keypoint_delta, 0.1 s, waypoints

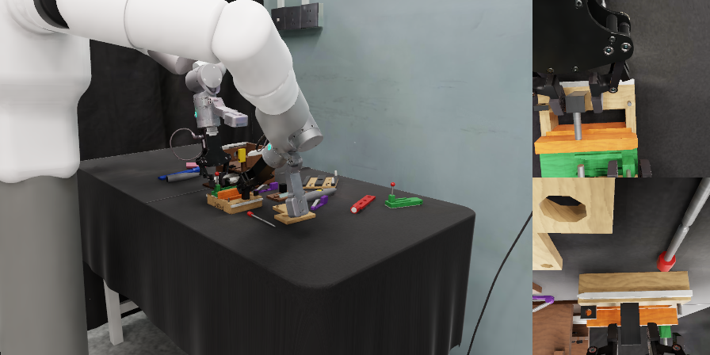R -49 301 1032, -47 66 58, -78 0 -63, 25. L -126 294 1063, 12 98 -17, -78 -1 -62, 20. Camera 360, 0 26 97, 100 1 0

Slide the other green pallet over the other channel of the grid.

R527453468540500513537500536 L497465506495499498502499504
